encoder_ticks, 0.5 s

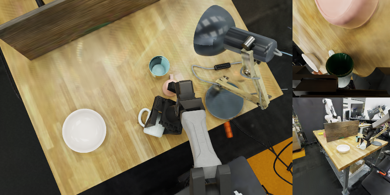R joints -22 137 101 -54 -31 23, 415 -57 46, 19 48 -86, -65 -59 -48, 74. Camera 388 -4 1135, 13 -7 -99, -48 -88 0
1799,3604,3194,1438,1695,2305,74

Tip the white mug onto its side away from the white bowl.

1805,3598,3170,1468,1698,2306,74
